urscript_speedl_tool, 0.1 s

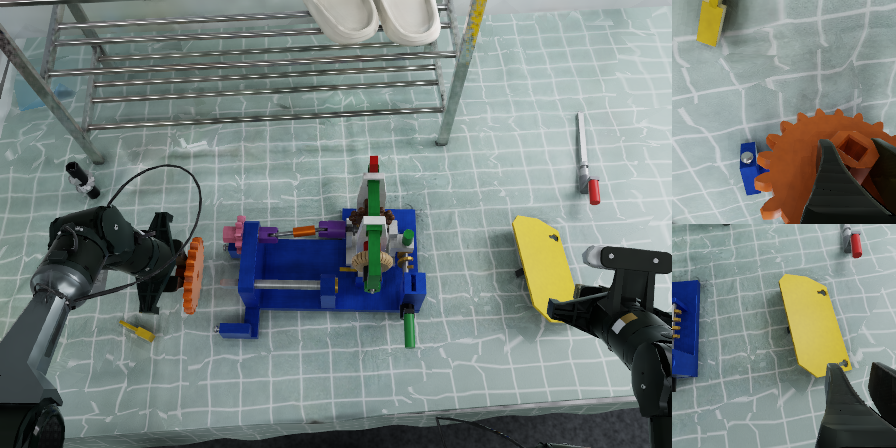R 321 692 228, 9 79 60, 99 -2 -12, 22. L -242 807 299, 22 97 14, 7 -15 99, 26. Camera 899, -1 90 43, 100 1 0

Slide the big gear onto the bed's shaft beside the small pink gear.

speedl(in_tool([0.000, 0.000, 0.000, 0.00, 0.00, 0.00]), a=5) # right
rq_move(194) # right
speedl(in_tool([-0.049, 0.002, 0.014, -0.02, -0.08, -0.06]), a=5) # left
rq_move(255) # left
